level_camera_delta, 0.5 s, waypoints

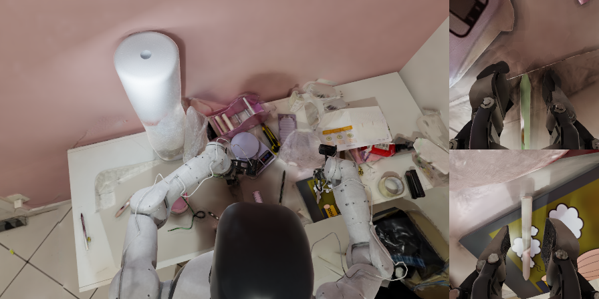R 448 1262 399, 4 98 21, 98 0 -18, 37. L 81 1288 398, 41 91 -6, -14 0 -99, 35. Camera 1303, 2 92 38, 100 -2 0

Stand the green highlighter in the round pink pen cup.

R500500500500500500499 L501500501500500499496
